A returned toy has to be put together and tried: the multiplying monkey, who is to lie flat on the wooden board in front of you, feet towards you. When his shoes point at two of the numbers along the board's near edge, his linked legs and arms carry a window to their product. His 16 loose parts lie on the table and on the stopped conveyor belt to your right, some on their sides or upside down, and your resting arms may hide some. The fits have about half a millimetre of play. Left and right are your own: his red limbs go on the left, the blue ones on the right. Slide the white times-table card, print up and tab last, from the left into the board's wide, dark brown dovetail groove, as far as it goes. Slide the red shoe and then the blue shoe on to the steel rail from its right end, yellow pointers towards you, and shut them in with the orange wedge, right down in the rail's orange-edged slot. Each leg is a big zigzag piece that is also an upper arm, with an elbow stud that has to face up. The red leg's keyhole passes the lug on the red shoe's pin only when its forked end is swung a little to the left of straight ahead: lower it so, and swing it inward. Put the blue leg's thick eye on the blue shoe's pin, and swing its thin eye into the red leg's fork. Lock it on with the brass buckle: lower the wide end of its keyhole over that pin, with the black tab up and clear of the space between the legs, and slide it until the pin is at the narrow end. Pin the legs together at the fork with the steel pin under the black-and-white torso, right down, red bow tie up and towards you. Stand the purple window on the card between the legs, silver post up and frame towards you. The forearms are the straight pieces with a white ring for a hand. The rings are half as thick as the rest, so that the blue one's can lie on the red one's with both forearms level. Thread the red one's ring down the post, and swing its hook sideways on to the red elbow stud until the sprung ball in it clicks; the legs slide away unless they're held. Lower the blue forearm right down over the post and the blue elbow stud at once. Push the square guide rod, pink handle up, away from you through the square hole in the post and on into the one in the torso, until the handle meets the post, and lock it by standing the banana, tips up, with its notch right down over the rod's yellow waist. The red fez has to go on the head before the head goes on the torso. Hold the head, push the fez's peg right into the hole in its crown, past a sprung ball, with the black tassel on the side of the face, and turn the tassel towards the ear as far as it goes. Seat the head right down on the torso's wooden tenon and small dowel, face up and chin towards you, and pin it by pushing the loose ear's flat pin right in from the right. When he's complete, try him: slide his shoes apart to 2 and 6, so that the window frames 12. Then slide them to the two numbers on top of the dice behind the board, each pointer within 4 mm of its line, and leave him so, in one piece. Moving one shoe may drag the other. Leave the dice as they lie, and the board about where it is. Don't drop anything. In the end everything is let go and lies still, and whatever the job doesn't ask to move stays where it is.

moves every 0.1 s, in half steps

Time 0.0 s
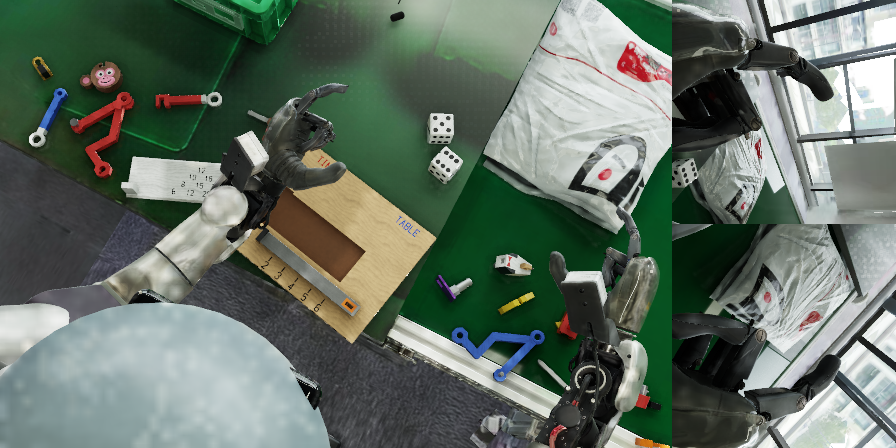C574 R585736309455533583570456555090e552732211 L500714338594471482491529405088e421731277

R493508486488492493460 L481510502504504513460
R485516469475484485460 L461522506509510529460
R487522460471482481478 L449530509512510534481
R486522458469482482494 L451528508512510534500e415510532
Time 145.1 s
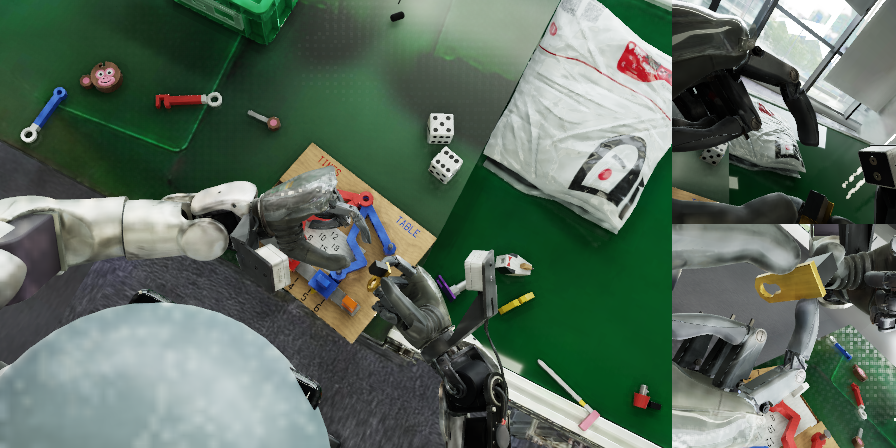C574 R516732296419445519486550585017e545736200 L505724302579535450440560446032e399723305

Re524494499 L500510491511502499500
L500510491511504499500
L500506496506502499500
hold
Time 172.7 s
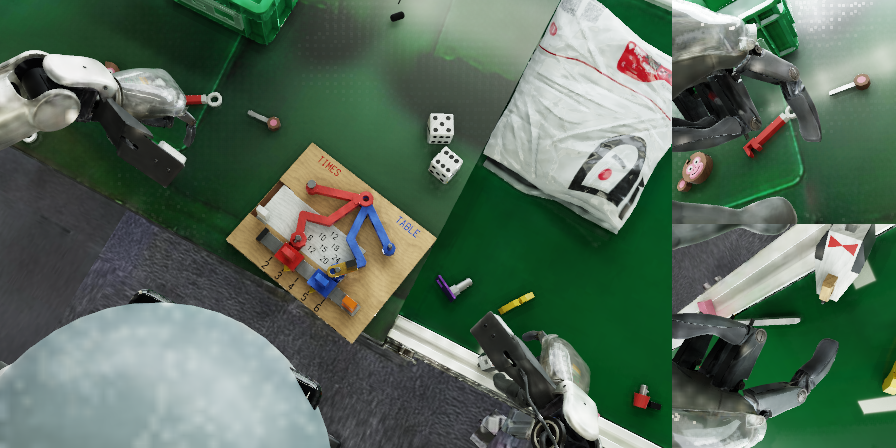C574 R570786272462593502562524574070e563729187 L438749347502595469420482442038e361697315

R497508493502534519500e451524490
R490508494504534522500
R495508494506532522500
R499508494505532520500
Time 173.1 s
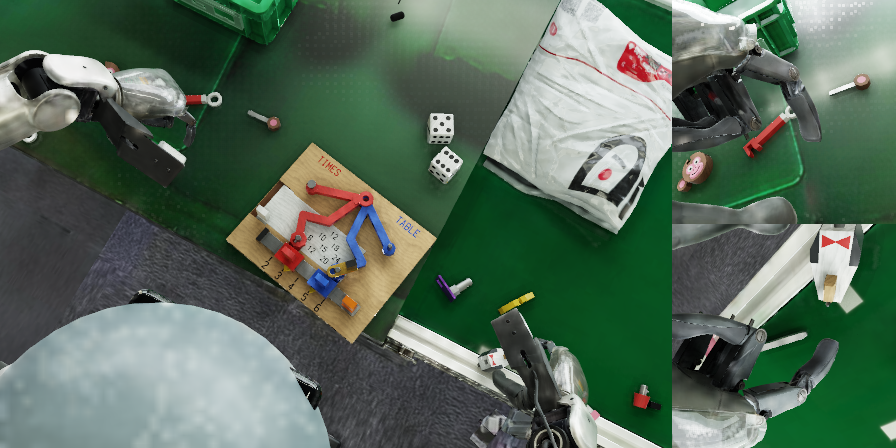C574 R571786272452586517575531559070e555733185 L438749347502595469420482442038e361697315

R497510493502534519500
R497510495502534519500e445520502
R496512495503532521500e443520505
R493514495504532522500
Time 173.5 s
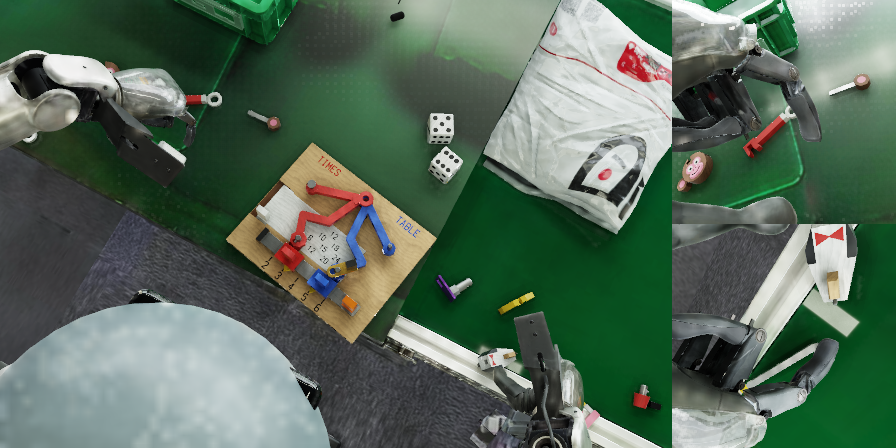C574 R572787271446578531582540541070e547736185 L438749347502595469420482442038e361697315

R496516495503526516500
R496518495503518510500
R496518495503514510500
R496518495501514511500e467508514
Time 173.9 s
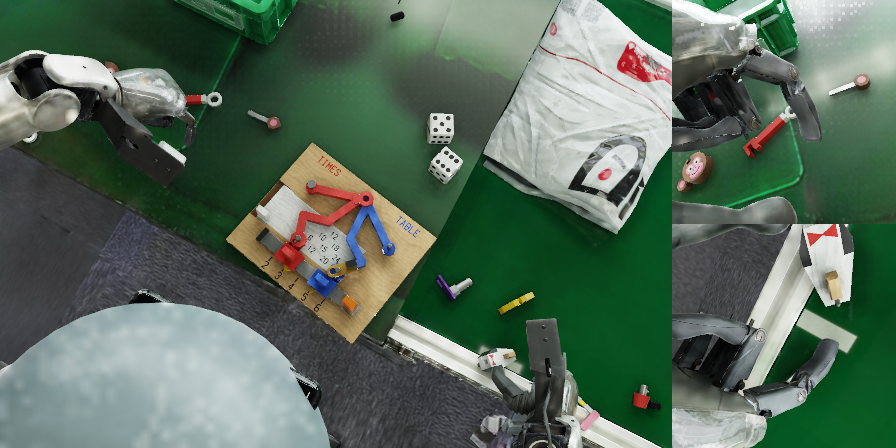C574 R572790270445573540584545531070e542737186 L438749347502595469420482442038e361697315

R496516497500512509500e466508517
R490510503501506506500
R496504500
hold
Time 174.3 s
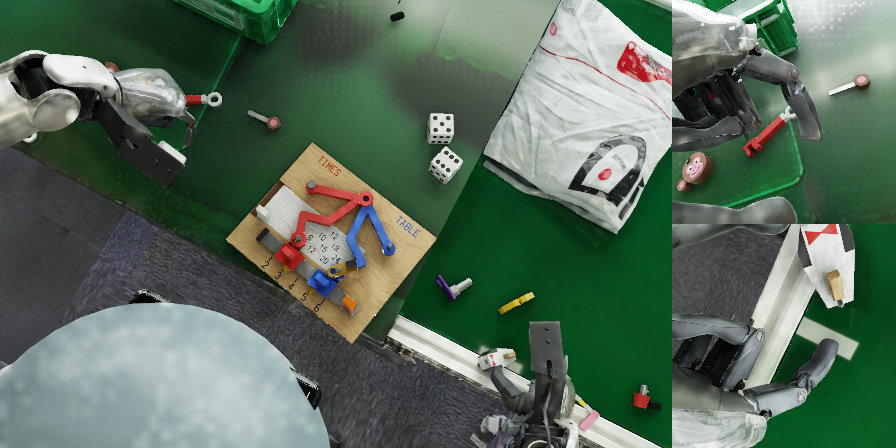C574 R572791270445571543583548528070e538738188 L438749347502595469420482442038e361697315

hold
R492510502500502500494
R487518504500502500494
R482520504
R487516504
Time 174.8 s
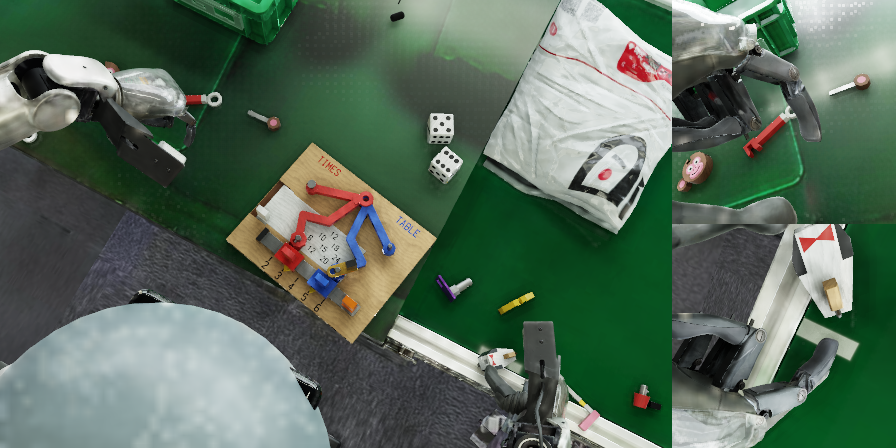C574 R570794271445572543584548527070e537738189 L438749347502595469420482442038e361697315

R491510504e483502515
R493508503e479504517
R489510505
R491510504
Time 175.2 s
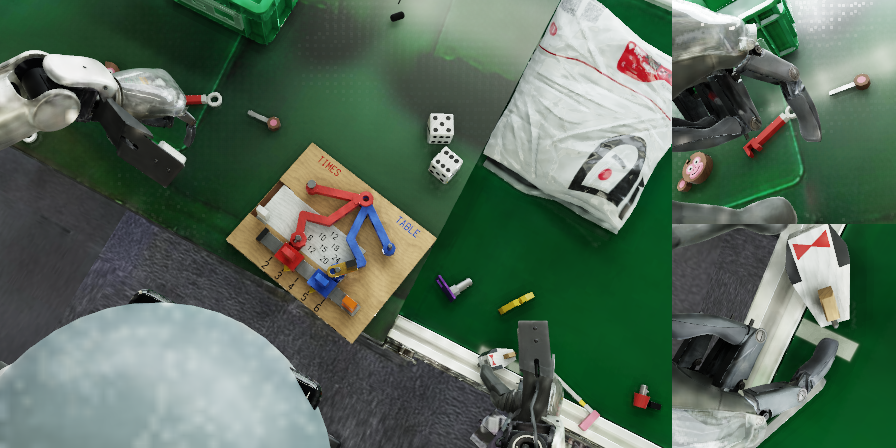C574 R569796271445572543584548527070e534739191 L438749347502595469420482442038e361697315

R493508503
R493510503
R495508503500500500460
R496502502498500501460e489502510
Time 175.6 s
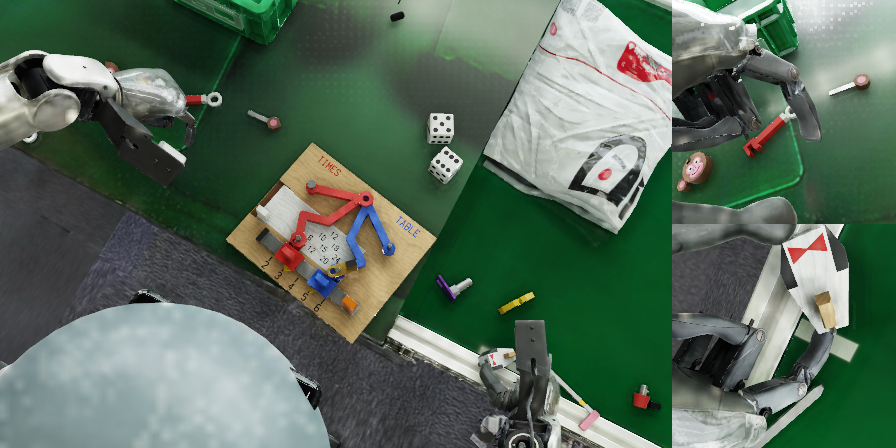C574 R568797272445572543584548527055e534739192 L438749347502595469420482442038e361697315

R496500502498500501460e488502508
R497500504500500500460
R498500501500500500460
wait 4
R500476500
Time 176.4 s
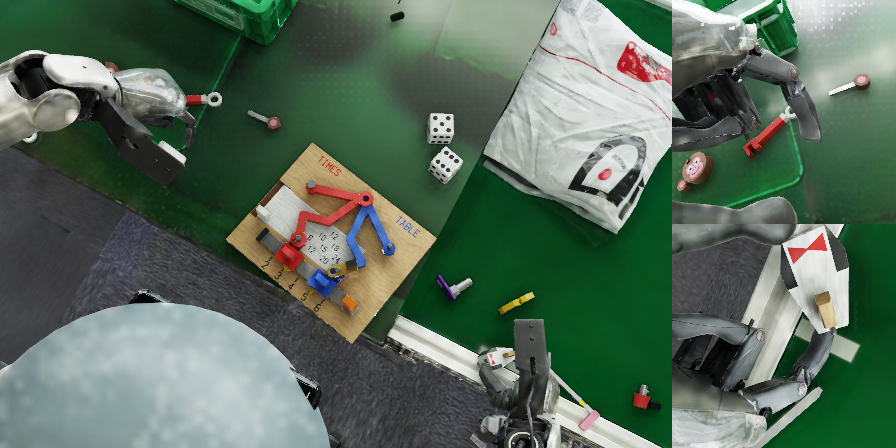C574 R568796272445572543583548527055e533739193 L438749347502595469420482442038e361697315

R500454500
R477454516504496500490
R455464531506492499490
R455476531505490502490e461500521
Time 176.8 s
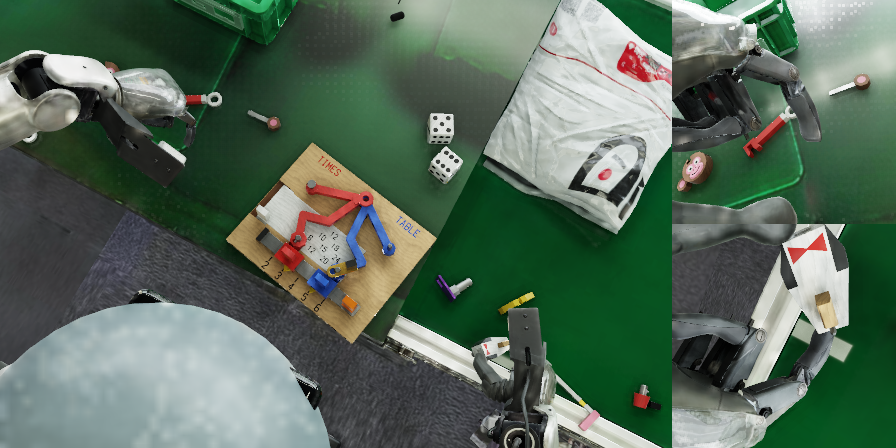C574 R563788276444571542583547531055e529739193 L438749347502595469420482442038e361697315

R456482533505490502490e462500527
R448480545509492500490
R442480550509488500490
R467488529505494502490
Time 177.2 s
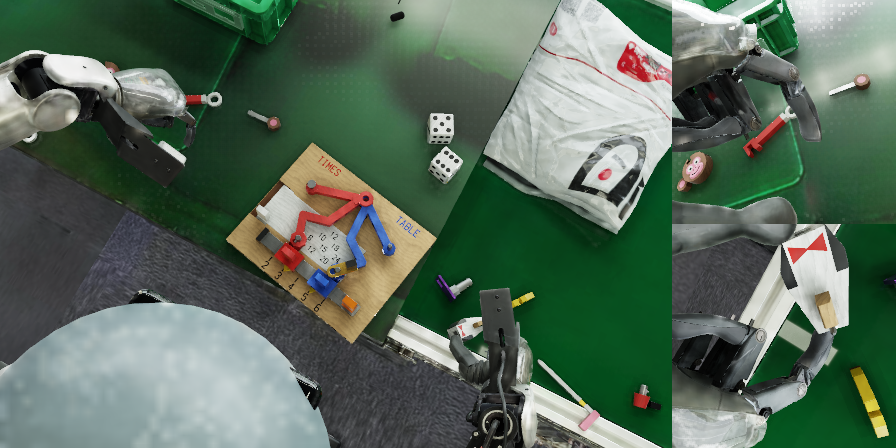C574 R553785283441569541580546538055e524739197 L438749347502595469420482442038e361697315

R474484535505494502490
R467478547507492501490
R460472559508490503490
R470468561506492504490
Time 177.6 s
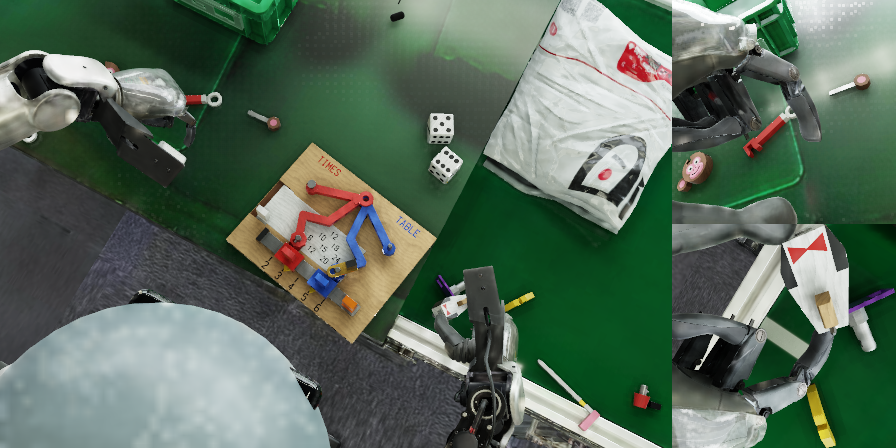C574 R547781292437566541577546544055e523738203 L438749347502595469420482442038e361697315

R478462564506492504490
R480458565508492503490
R482450578509492505490
R484442590509492505490
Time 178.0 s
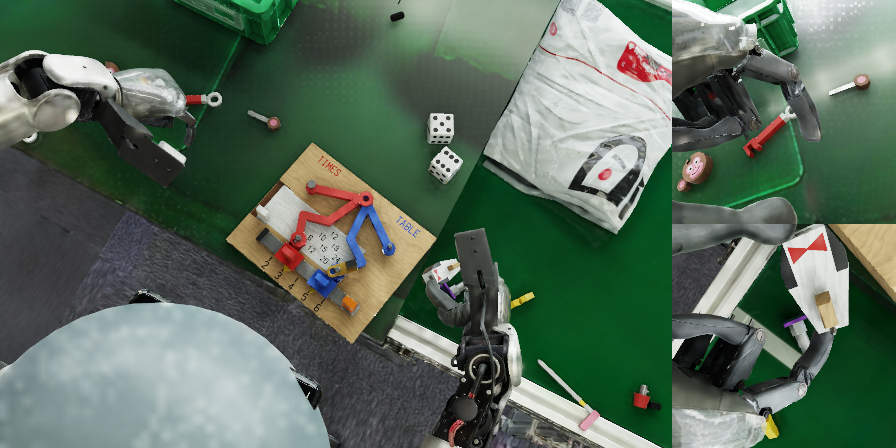C574 R543773306433563540573546550055e524736213 L438749347502595469420482442038e361697315

R482446587512490497490
R477458576512490492490
R474468566509492491490
R465474561512490483490
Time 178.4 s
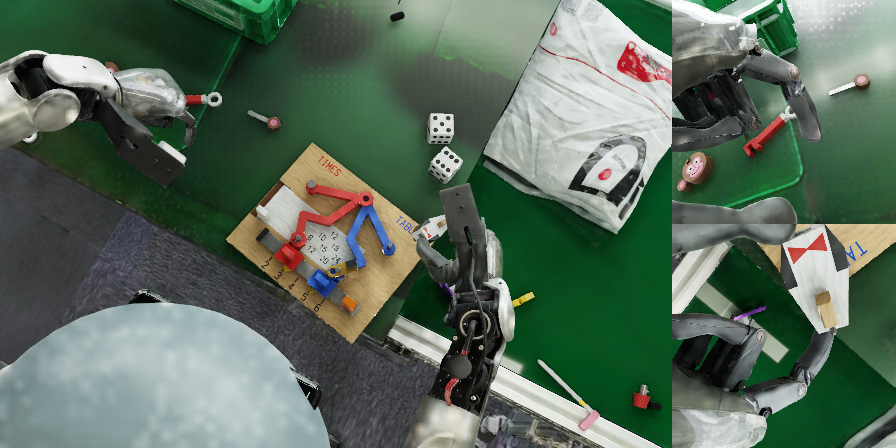C574 R538765320434564540572538558055e526732224 L438749347502595469420482442038e361697315

R455480559515488475490
R465488542511490481490
R462492536510490480490
R455498540513490472490
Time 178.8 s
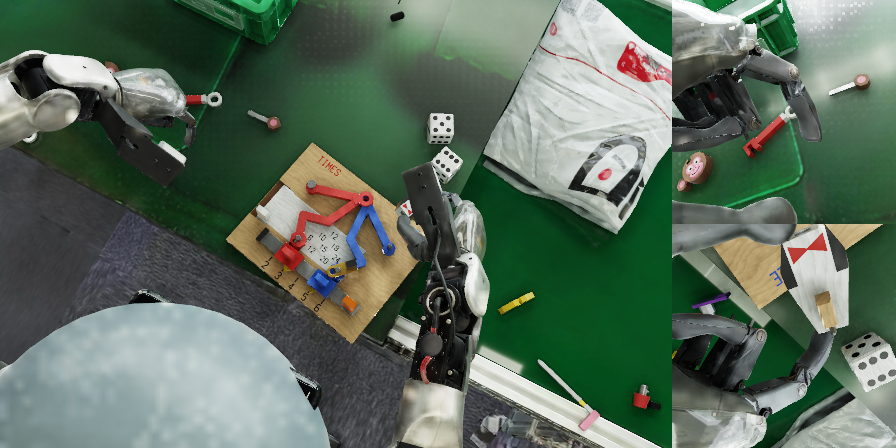C574 R530764329443571542573520566055e525729229 L438749347502595469420482442038e361697315

R441496544512484470490
R448496539509484473490e510482531
R467492527507490483490e515486522
R479496517498488486490
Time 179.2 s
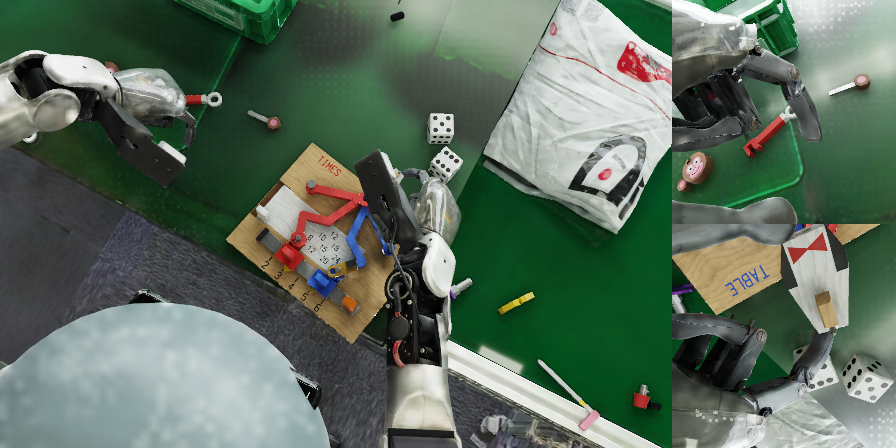C574 R520763336451577541568505573055e525726234 L438749347502595469420482442038e361697315

R477496513492484488490
R474490515495482489490
R483490511497488493490
R492502506
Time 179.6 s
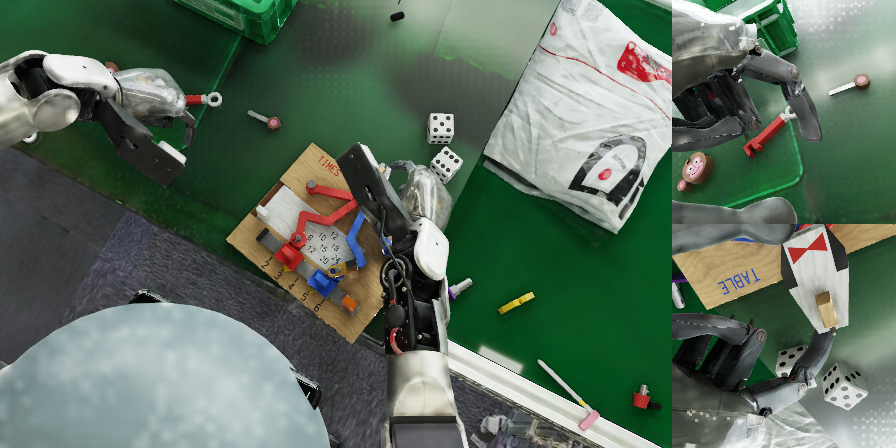C574 R516763338452581533561504579055e526724238 L438749347502595469420482442038e361697315

R497512504e515494508
R498514501e517494507
R509514500
R505512502
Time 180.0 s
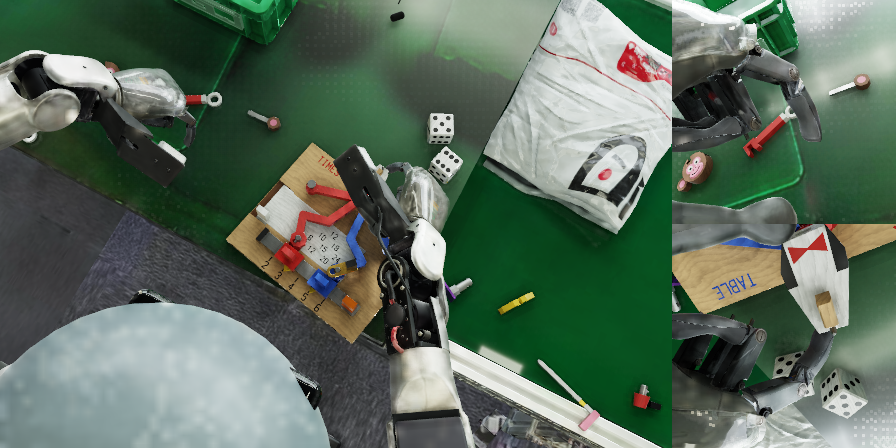C574 R516766338452582532561504579055e528723239 L438749347502595469420482442038e361697315

R501512502
R499508503
R499504503
hold
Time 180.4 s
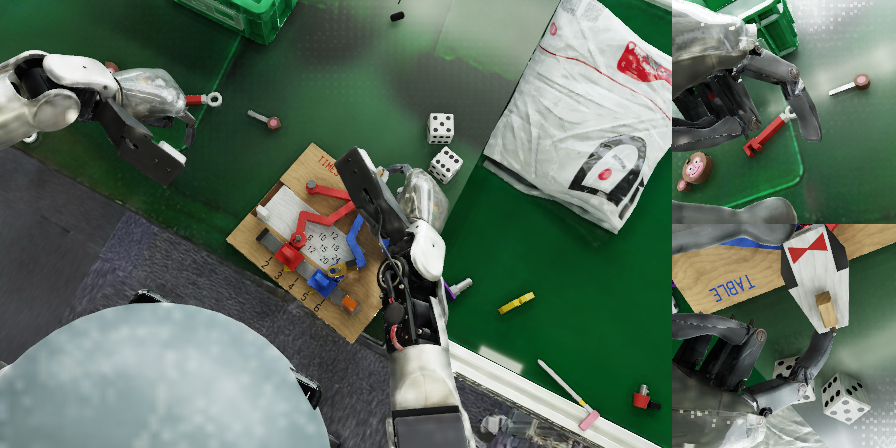C574 R516767338452582532561504579055e528722240 L438749347502595469420482442038e361697315

hold
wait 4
R500504500
R500506500
R499508498
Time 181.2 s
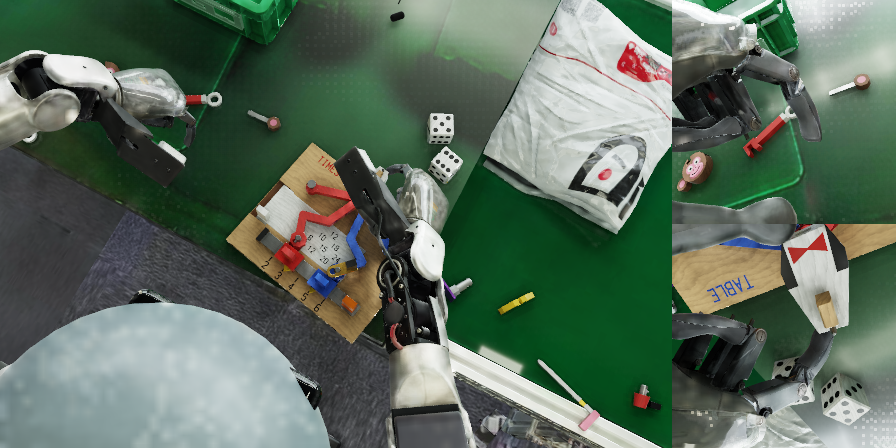C574 R516768338452582533561504579055e528721240 L438749347502595469420482442038e361697315

R500508500
R500508500
R498504501
R501502497e513498500
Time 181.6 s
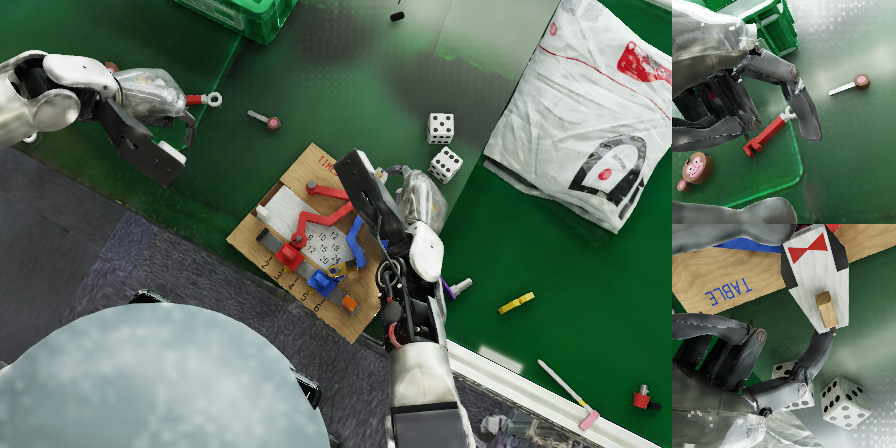C574 R515769338452581533561504579055e528721241 L438749347502595469420482442038e361697315

Re515500499
R510504497
R509504500
R505504502
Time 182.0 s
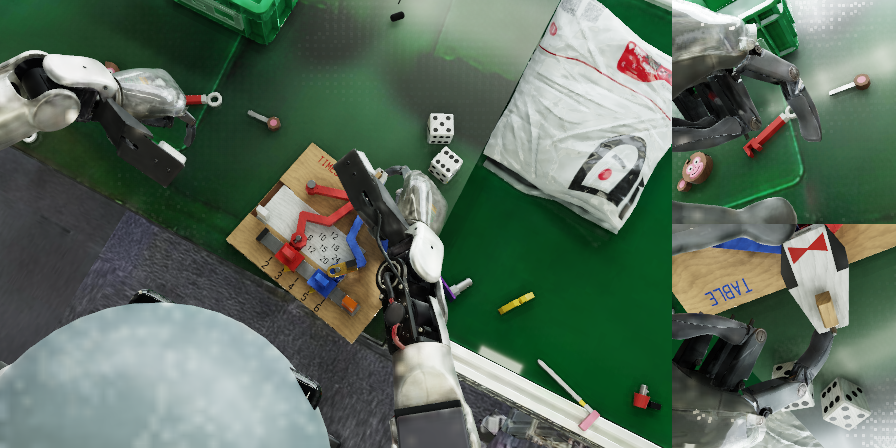C574 R516769338452582533561504580055e529721241 L438749347502595469420482442038e361697315

R504502503
R501502502
R498502501
R499502498
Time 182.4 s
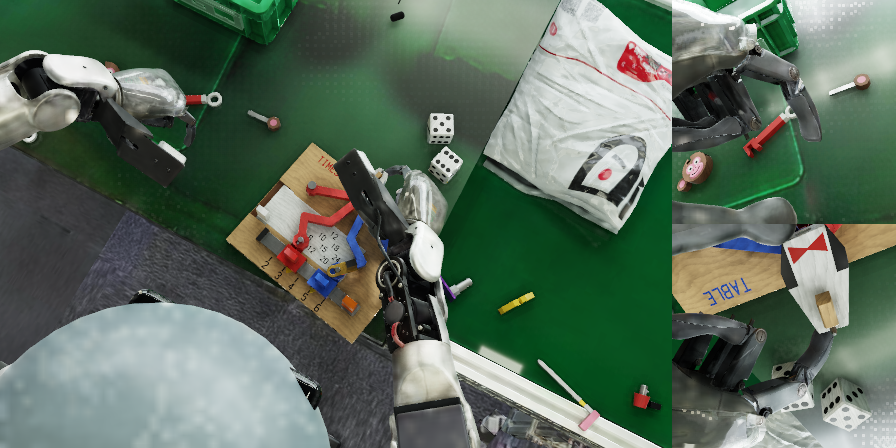C574 R516770338452582533561504579055e529720241 L438749347502595469420482442038e361697315

hold
R501502497e513500500
R504506494e515500499
R507506497
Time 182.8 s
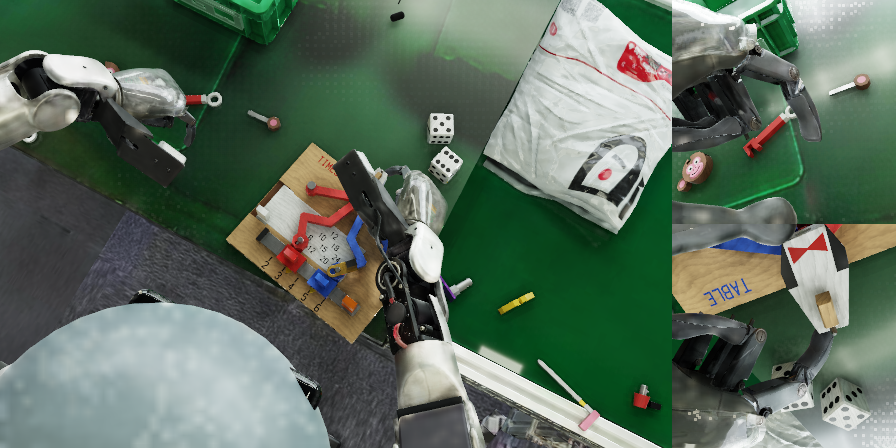C574 R516770338452582533560504580055e530720241 L438749347502595469420482442038e361697315

R502504499
hold
hold
hold
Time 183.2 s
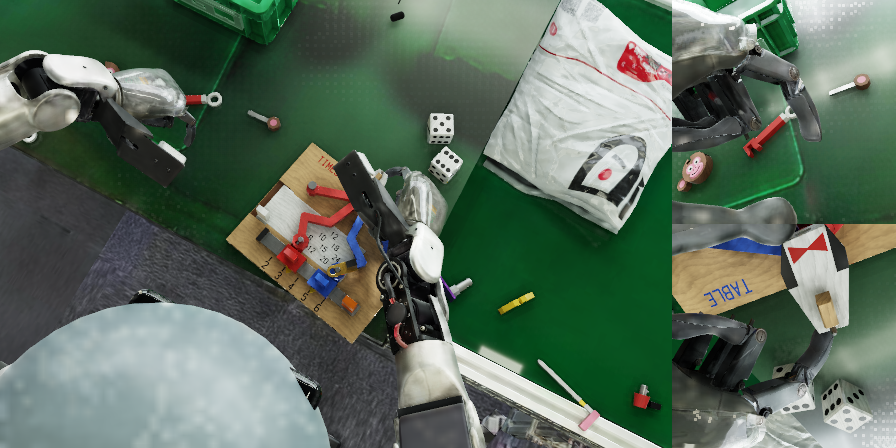C574 R516770338452582532560504580055e531720241 L438749347502595469420482442038e361697315

hold
hold
hold
R504498500
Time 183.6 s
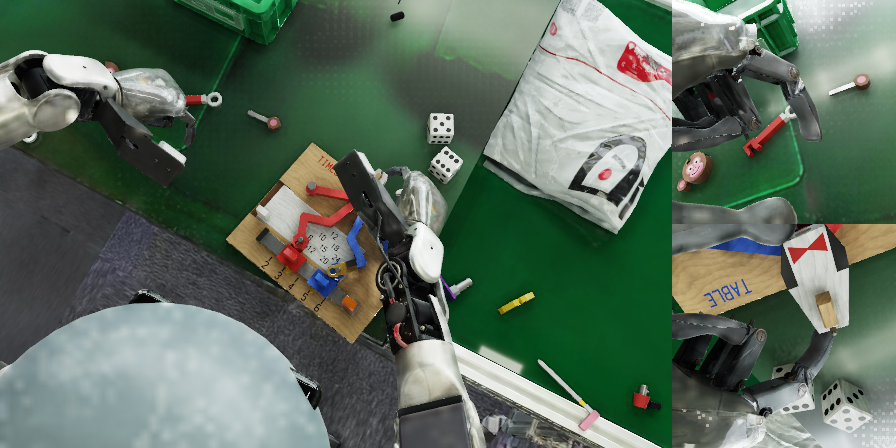C574 R516770338452582533561504579055e531720241 L438749347502595469420482442038e361697315

R504496500
hold
hold
R504502498
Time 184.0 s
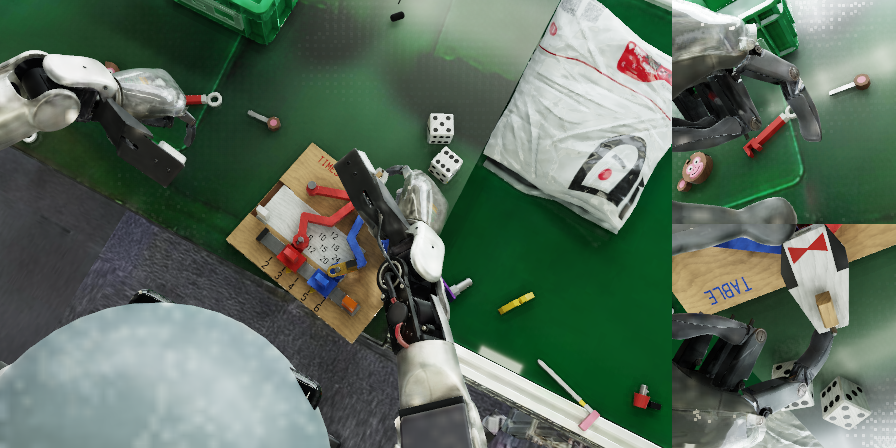C574 R516769338452582533560504580055e531720241 L438749347502595469420482442038e361697315

R504502498
hold
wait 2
R501502502
R501504502
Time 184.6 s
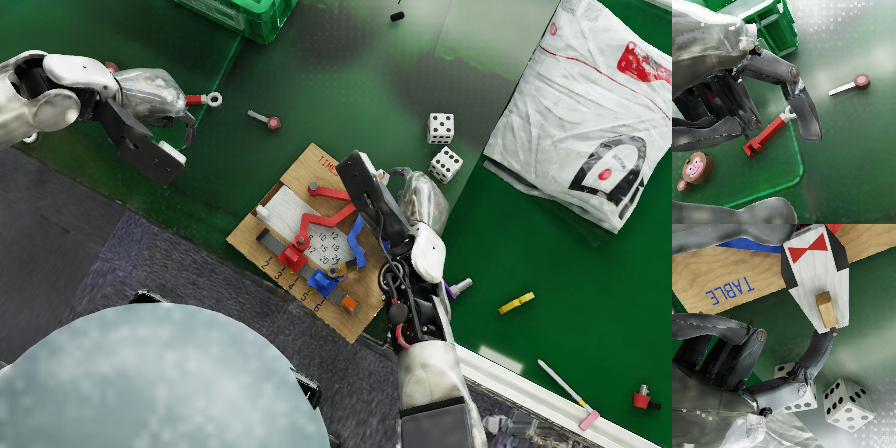C574 R516770338452582532561504579055e531720241 L438749347502595469420482442038e361697315

R498502501
R498502501
R497502499
R499502498
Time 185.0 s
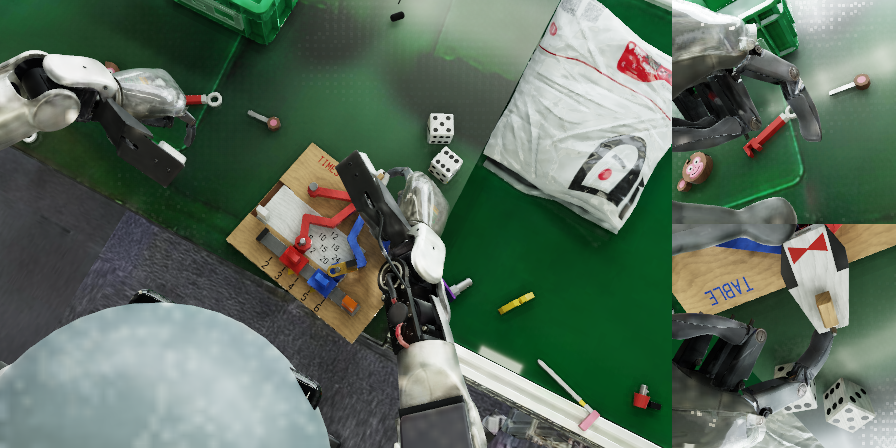C574 R516770338452582533561504579055e531720241 L438749347502595469420482442038e361697315

R500502500
R500504500
R499502503
R500502504e505490511
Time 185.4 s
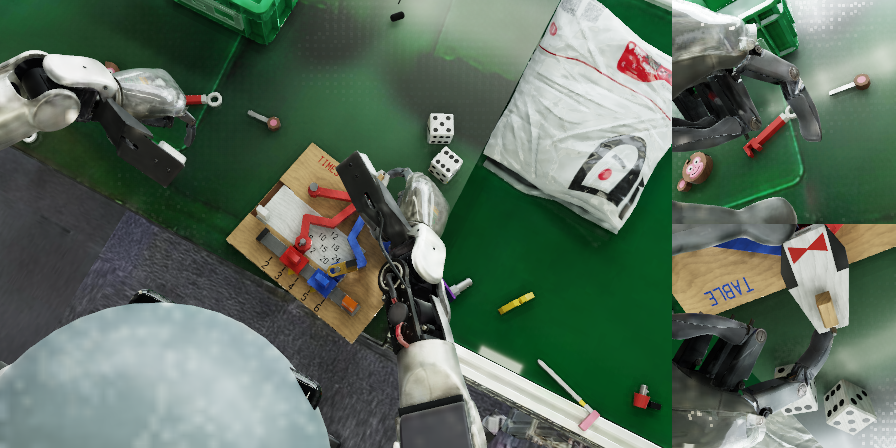C574 R516771338452581532561504579055e531720242 L438749347502595469420482442038e361697315

R497500504e507490510
hold
R500500500
hold
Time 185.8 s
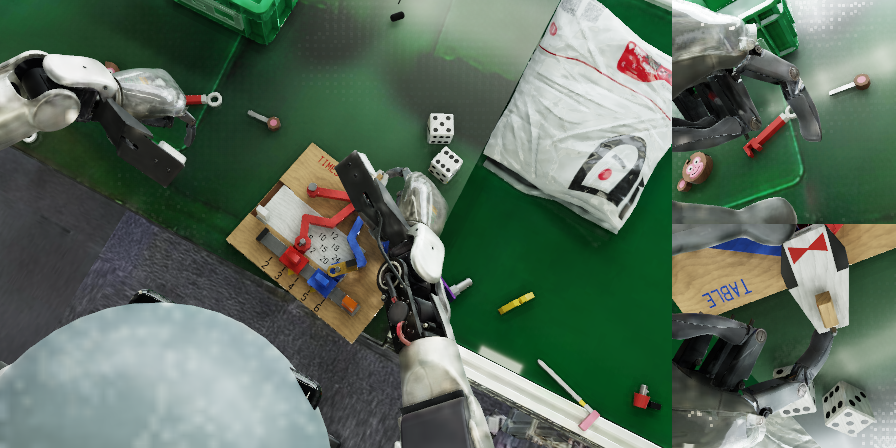C574 R516771338452582532561504579055e532719243 L438749347502595469420482442038e361697315

R502500499
R502500499
R500502500
R498504501
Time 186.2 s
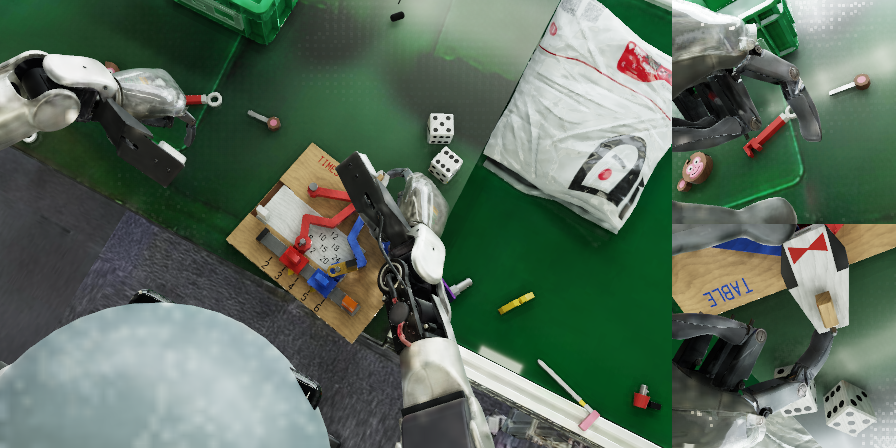C574 R517772338452582532561504579055e532719242 L438749347502595469420482442038e361697315

hold
hold
hold
hold
R498502501
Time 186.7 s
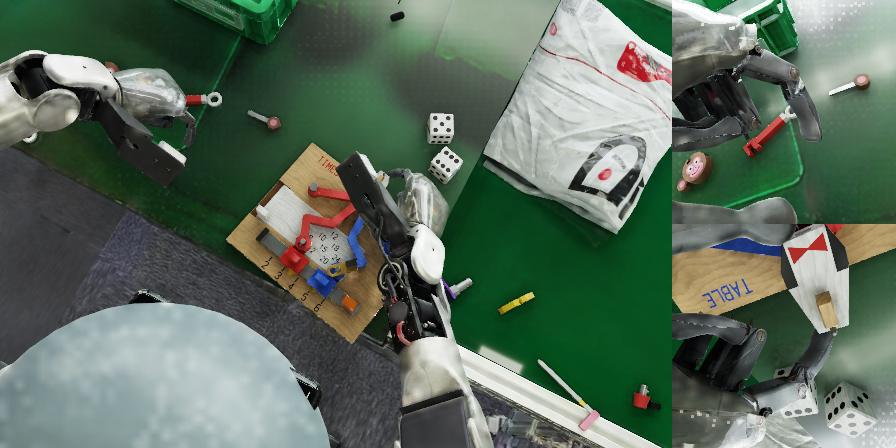C574 R516772338452582532561504579054e532719243 L438749347502595469420482442038e361697315

hold
R498504501
R498504501
R498504501
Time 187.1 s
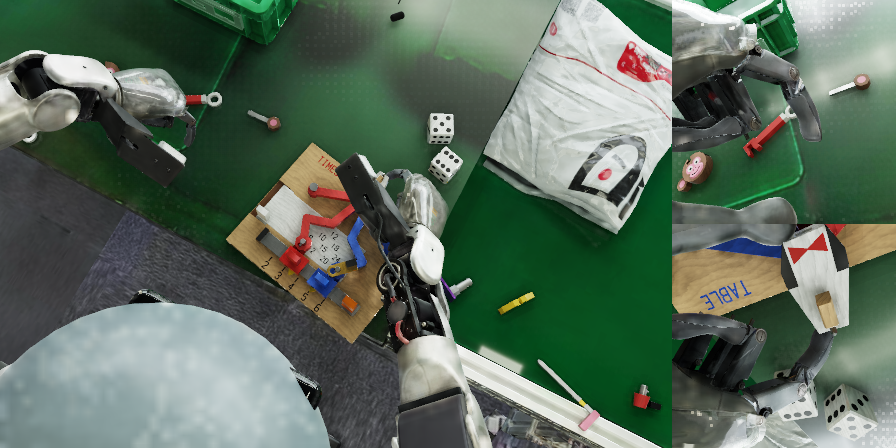C574 R516773338452582532561504579054e531718244 L438749347502595469420482442039e361697315

R500504500
R501504502
R499506503
R498502501
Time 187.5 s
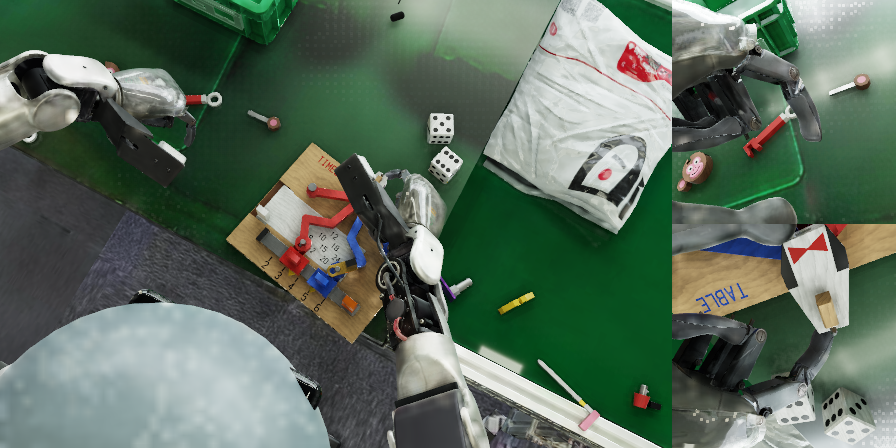C574 R516774338452581532560504580055e530717245 L438749347502595469420482442039e361697315

hold
hold
hold
hold
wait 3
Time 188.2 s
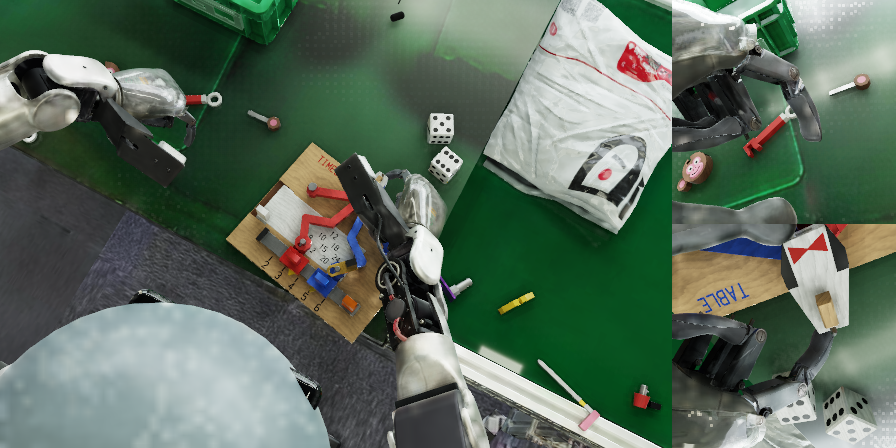C574 R516774338452582533561504579055e530717245 L438749347502595469420482442039e361697315

R502502499499498498517
R500502500499498498517
R502500499500500500513
R498498501500500500505
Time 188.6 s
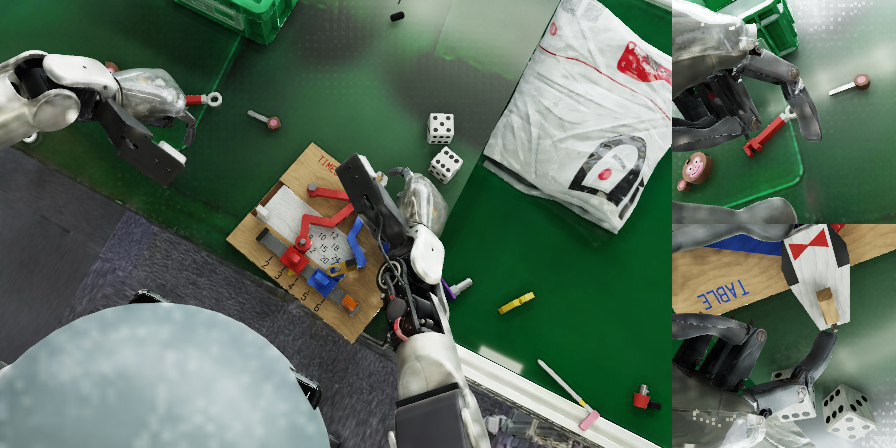C574 R517774338453582533560503580061e530717245 L438749347502595469420482442039e361697315

hold
hold
R496498502
hold
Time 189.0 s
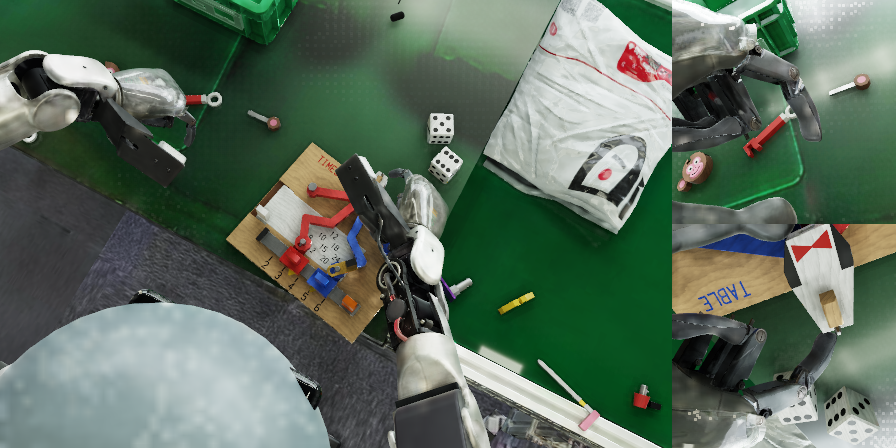C574 R517774338453582532560504580062e530717244 L438749347502595469420482442039e361697315

hold
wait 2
R505480497
R510462493
R539460466
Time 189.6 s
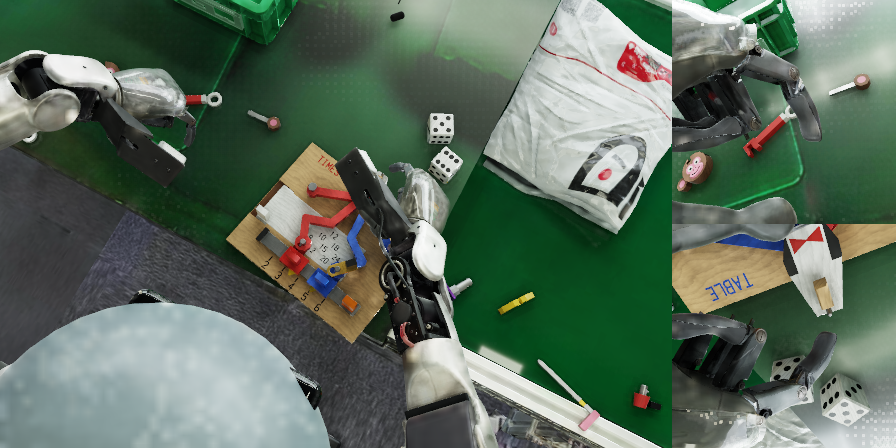C574 R517767337452582532560503580062e535721240 L438749347502595469420482442039e361697315

R556464442500502496500
R566480435498504492500
R560492435497504493500
R555494440497506495500
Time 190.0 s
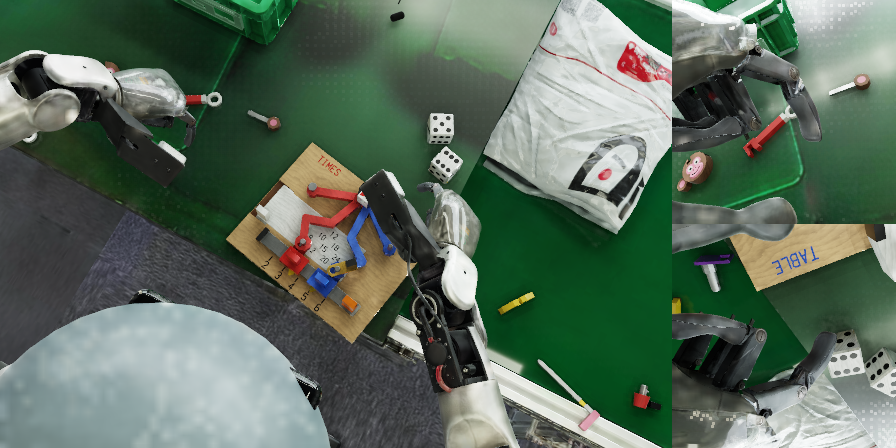C574 R528761326456584533561501579062e547728227 L438749347502595469420482442039e361697315

R538500459
R537518462496506497500e498520459
R544528457495510498500e491524453
R545538447493512499500
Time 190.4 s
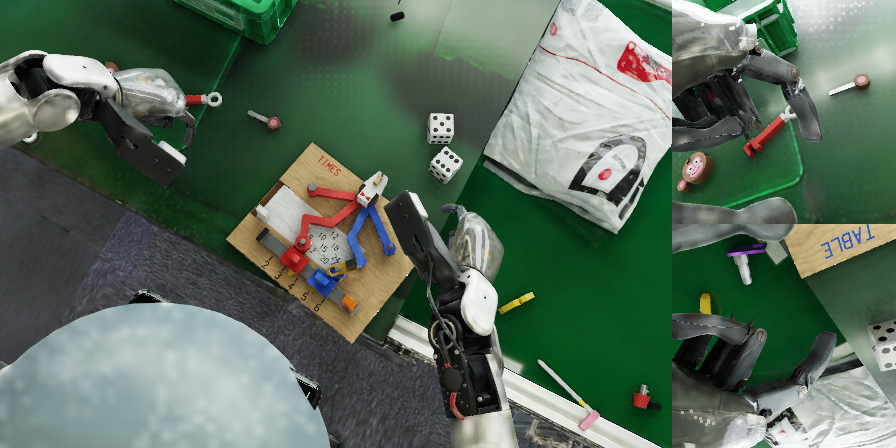C574 R535763320460585534565500576062e548731219 L438749347502595469420482442039e361697315

R531528463495508498500
R531538472494510501500
R533550473494514501500e473516477
R539562466491516500500e466518476
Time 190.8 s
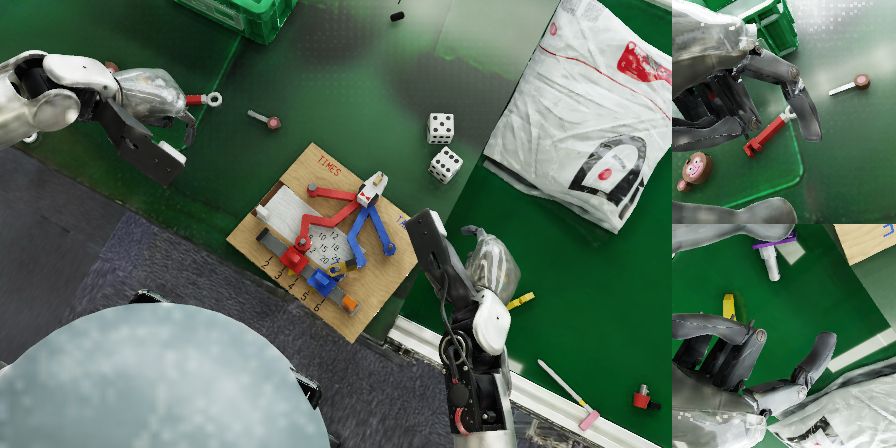C574 R544771313464587534572502570062e547733213 L438749347502595469420482442039e361697315

R515546475493510503500
R516546479493510503500
R525554479495514503500
R527562474492514502500e471508496
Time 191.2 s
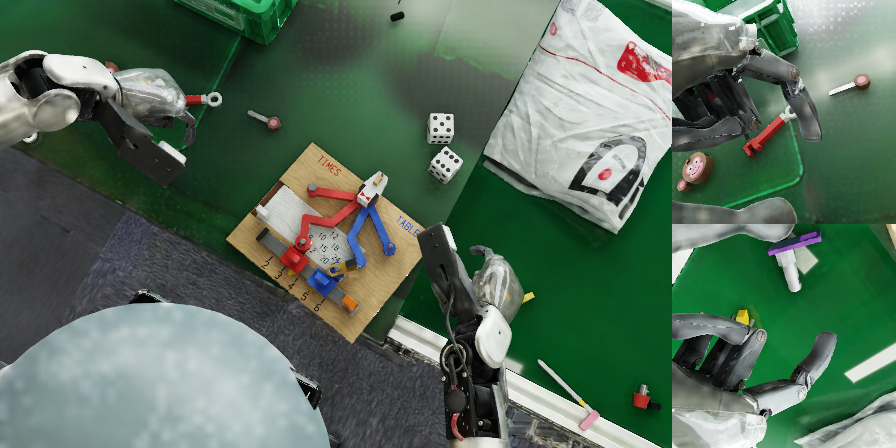C574 R549781308466588533577506563062e544735212 L438749347502595469420482442039e361697315

R517544481494510501500e470506499
R508538485495510504500
R512536488495508503500
R514532487494508501500
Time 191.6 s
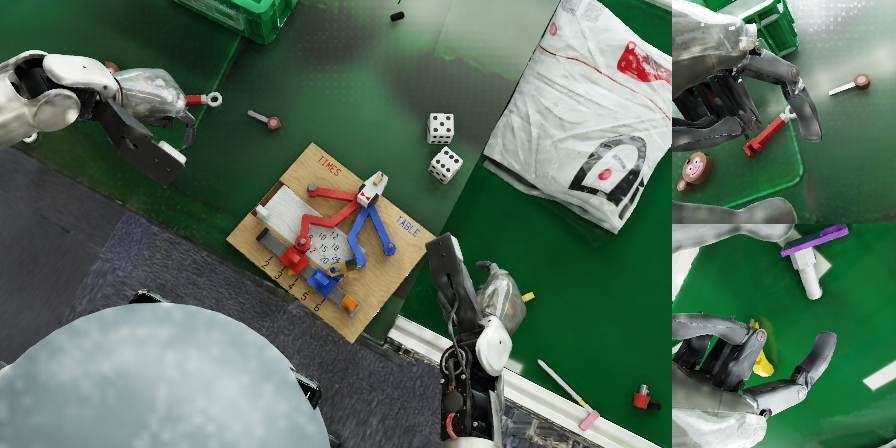C574 R552790305467589531581510558062e540735212 L438749347502595469420482442039e361697315

R512522492498506501500
R510518493498506501500e483502506
R510516493e480502505
R499516494
